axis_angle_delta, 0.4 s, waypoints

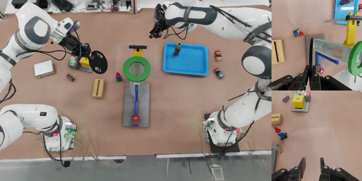R 526 -97 260, 7 55 -84, 99 -16 -2, 30. L 299 247 364, -14 -56 -82, -9 -81 57, 6. Camera -194 11 1120, 37 1 -93, -3 -100 -2

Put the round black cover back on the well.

right position: 3.7 3.1 -6.9; rotation: -0.57 -0.82 0.05 1.4; gripper: 3.0
left position: 1.9 -1.8 6.7; rotation: -0.95 0.23 -0.23 14.4; gripper: 0.0
